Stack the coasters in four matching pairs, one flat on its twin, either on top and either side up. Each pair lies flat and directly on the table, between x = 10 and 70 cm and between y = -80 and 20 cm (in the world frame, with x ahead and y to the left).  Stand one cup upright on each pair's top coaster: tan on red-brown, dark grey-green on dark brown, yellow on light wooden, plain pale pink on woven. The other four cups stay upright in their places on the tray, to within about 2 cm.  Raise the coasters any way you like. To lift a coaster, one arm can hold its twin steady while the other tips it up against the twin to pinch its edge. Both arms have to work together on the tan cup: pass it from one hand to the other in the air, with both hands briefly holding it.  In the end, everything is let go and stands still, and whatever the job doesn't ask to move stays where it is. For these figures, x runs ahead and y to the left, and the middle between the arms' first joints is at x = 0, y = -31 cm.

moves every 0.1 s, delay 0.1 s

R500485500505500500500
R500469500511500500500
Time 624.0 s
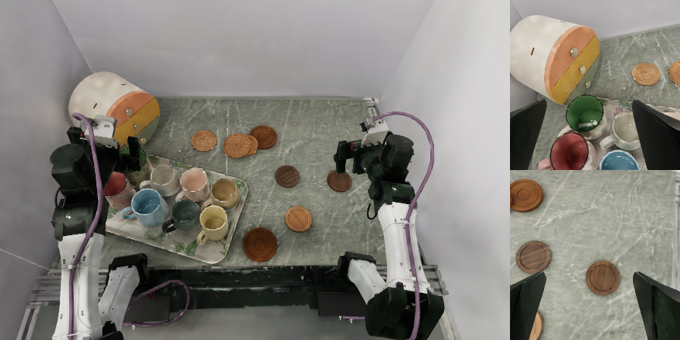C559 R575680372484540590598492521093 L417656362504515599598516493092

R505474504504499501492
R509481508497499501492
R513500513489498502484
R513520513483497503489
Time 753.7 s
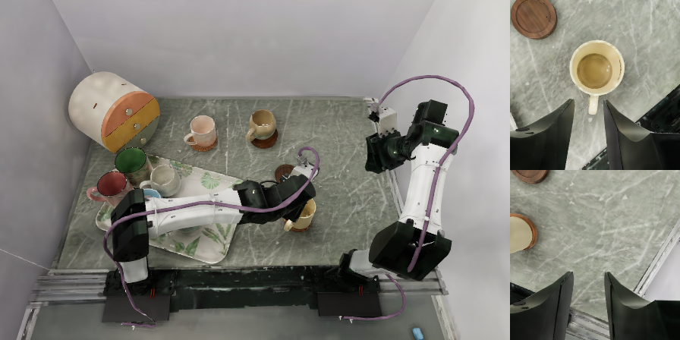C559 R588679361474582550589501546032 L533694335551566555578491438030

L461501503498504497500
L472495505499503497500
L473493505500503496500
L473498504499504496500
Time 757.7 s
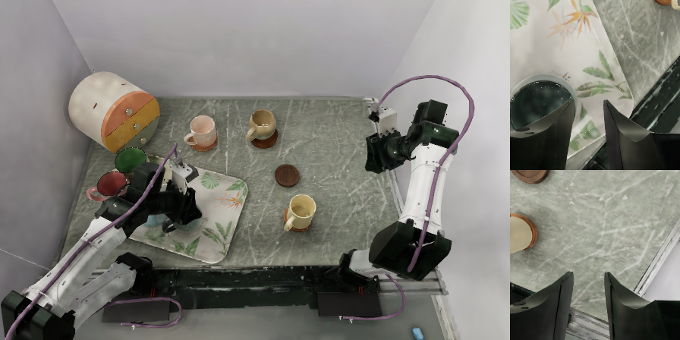C559 R588679361474582550589501546032 L464704334565564540569470434030

hold
hold
hold
hold
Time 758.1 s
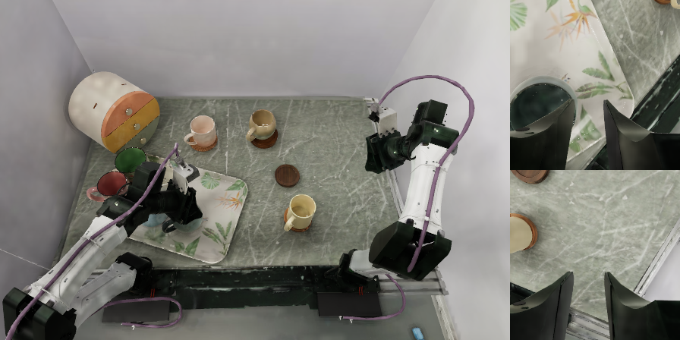C559 R588679361474582550589501546032 L464704334566564539569470434030

L496504502
L492508506
L493512505
L496514503
L501517499
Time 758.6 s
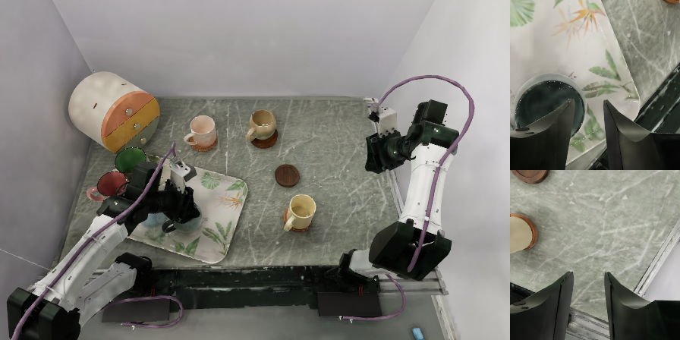C559 R588679361474582550589501546032 L461708335564566539570469436030

L502517500
L503515500
L503508502
L504506502
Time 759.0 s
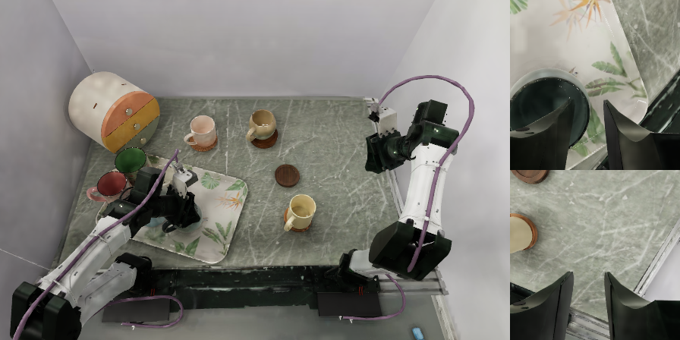C559 R588679361474582550589501546032 L461714334564566538570469436030

L504505502
L503507500
L503507499
L504506499
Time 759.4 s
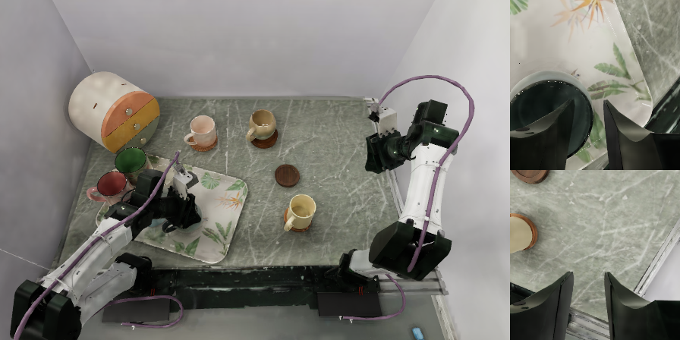C559 R588679361474582550589501546032 L461716335565566539570469435030

L504506499
L504504499
L503503500
L502501500500500500470
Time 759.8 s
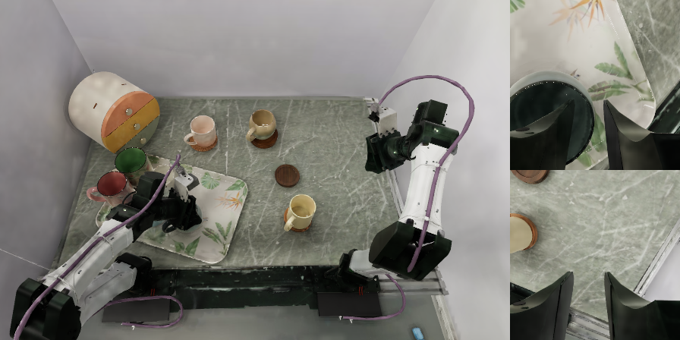C559 R588679361474582550589501546032 L462718335565565539569470435030

L502500500500500500470
L502500499500499500481
L501501498499499500494
L501501499499499500494
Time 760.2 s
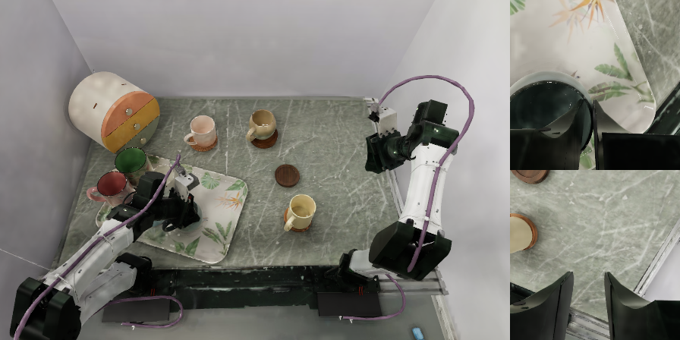C559 R588679361474582550589501546032 L462718335566565539569470434007

L501501499499499500494
hold
hold
hold
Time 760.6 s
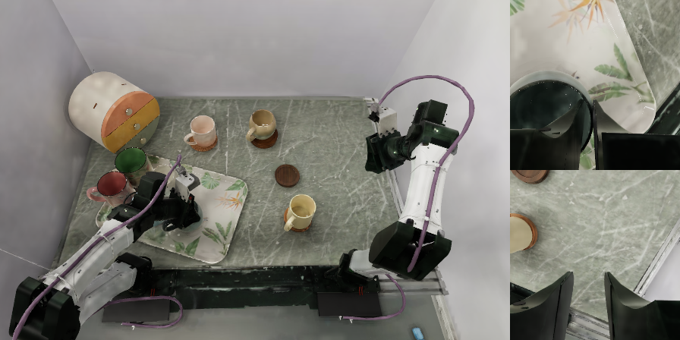C559 R588679361474582550589501546032 L463718335565565539569470434007

hold
hold
hold
hold
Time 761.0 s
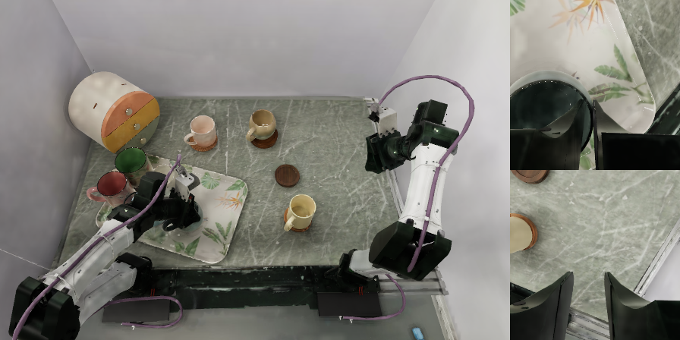C559 R588679361474582550589501546032 L463718335565565539570470435007

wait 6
L500487498
L501473498
L501453499
L502434502
L516438515506500499495
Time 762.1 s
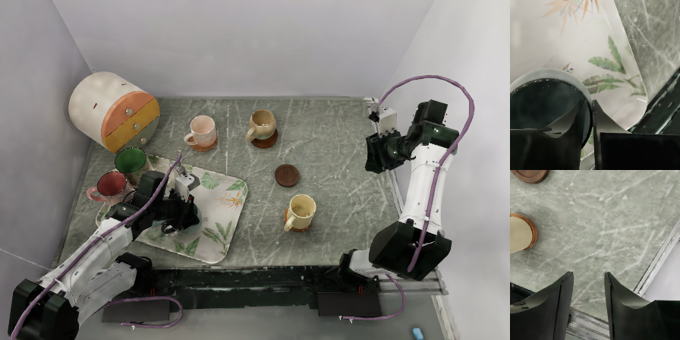C559 R588679361474582550589501546032 L462712332564569534570466437006

L530452524508500498495
L539473527506500499495
L542481534505498499495
L545475544510495497495
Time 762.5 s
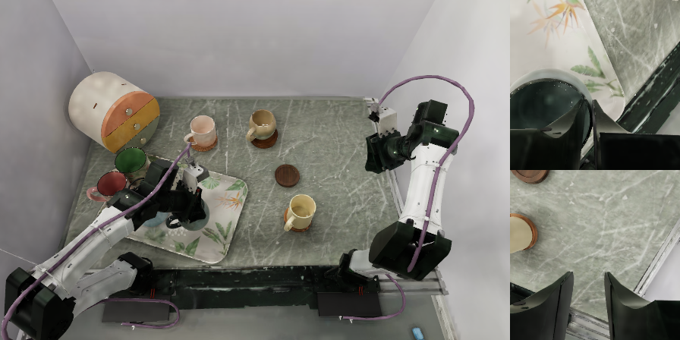C559 R588679361474582550589501546032 L471709332562573527569465436006

L549465550515495493495
L539460545517495491495
L529461540516496491495
L531464539514496492495
